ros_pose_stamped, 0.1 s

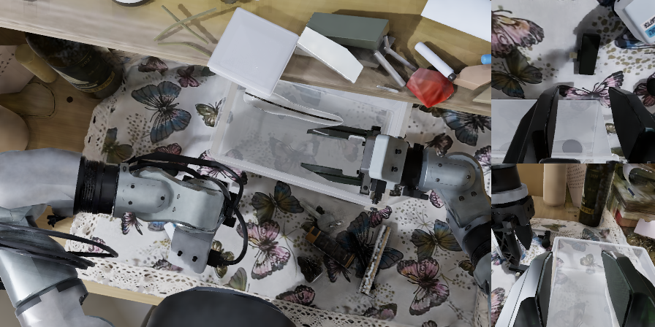R 285 -44 152, 1 99 -16, 99 1 10, 36. L 206 69 53, 15 -4 -99, 12 99 -2, 40. Camera 148 12 832, 15 3 -99, 22 -98 0
right_pose: {position: {x: 0.2854, y: -0.0439, z: 0.1523}, orientation: {x: -0.512, y: -0.565, z: -0.481, w: 0.431}}
right_gripper: {position: 0.0361}
left_pose: {position: {x: 0.2060, y: 0.0689, z: 0.0526}, orientation: {x: 0.058, y: 0.995, z: -0.014, w: 0.075}}
left_gripper: {position: 0.0397}

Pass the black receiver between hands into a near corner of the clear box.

right_pose: {position: {x: 0.2854, y: -0.0440, z: 0.1524}, orientation: {x: -0.512, y: -0.565, z: -0.481, w: 0.431}}
right_gripper: {position: 0.0367}
left_pose: {position: {x: 0.2103, y: 0.0690, z: 0.0269}, orientation: {x: 0.070, y: 0.994, z: -0.013, w: 0.084}}
left_gripper: {position: 0.0405}
